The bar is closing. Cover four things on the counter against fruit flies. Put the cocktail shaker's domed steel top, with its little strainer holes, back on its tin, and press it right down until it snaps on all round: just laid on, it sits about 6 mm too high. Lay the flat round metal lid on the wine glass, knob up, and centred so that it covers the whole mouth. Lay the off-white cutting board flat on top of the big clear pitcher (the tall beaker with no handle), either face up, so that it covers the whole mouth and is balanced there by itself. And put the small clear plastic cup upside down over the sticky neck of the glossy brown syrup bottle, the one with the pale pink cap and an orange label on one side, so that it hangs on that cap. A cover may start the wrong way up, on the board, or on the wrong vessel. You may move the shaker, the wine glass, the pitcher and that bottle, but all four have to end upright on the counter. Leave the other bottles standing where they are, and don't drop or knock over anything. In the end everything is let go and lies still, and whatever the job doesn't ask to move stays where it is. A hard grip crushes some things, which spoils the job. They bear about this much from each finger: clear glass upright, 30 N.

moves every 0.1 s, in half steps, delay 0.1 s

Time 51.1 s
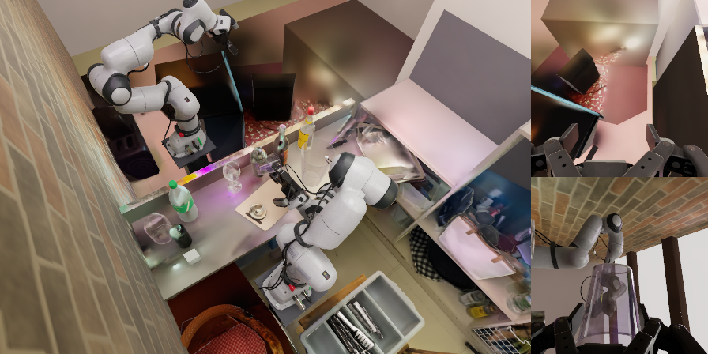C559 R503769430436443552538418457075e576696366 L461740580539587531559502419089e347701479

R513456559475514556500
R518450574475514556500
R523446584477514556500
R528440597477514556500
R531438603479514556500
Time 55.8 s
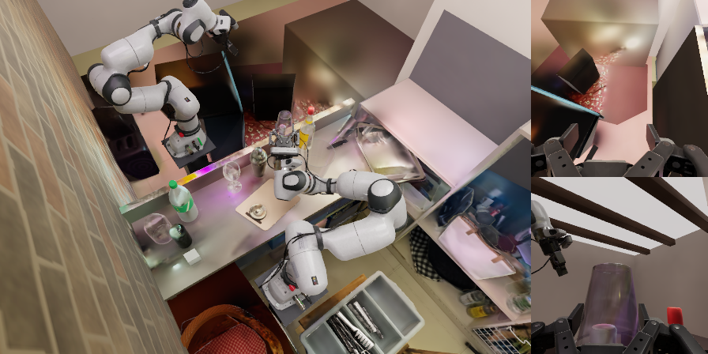C559 R523763483503462592600499496075e604728358 L461740580539587531559502419089e347701479

R488544499510498505500
R488536499512498505500
R488526499512498503500
R490522497512498503500
R490518495510496503500
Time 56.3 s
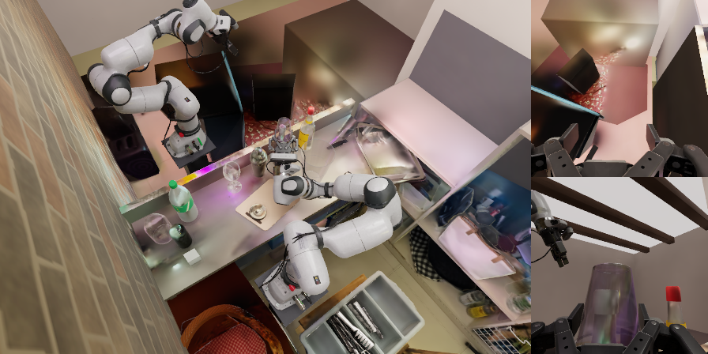C559 R523774484504462592600500496075e604734363 L461740580539587531559502419089e347701479

R488512495510496503500
R491510493512496503500
R491508493512496503500
R489510493512496503500
R489510493512496503500
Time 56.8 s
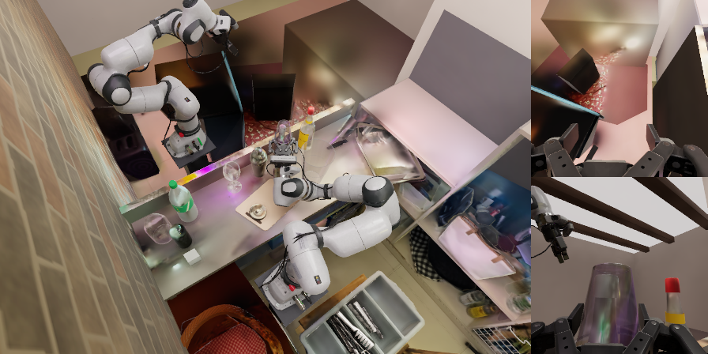C559 R523778484504462592600499495075e604737365 L461740580539587531559502419089e347701479

R489504493512496503500
R491498493510496503500
R491494493510496503500
R491494493510496503500
R491494493510496503500
R491494493510496503500
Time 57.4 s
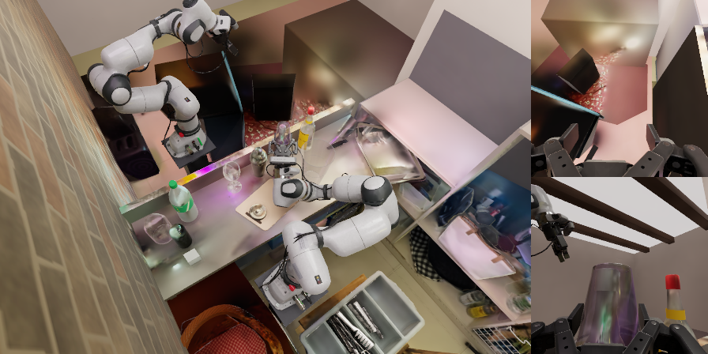C559 R522780484504461592600499495075e603738366 L461740580539587531559502419089e347701479

R493496493508496505500
R494496497506498504500
R496496498
hold
hold
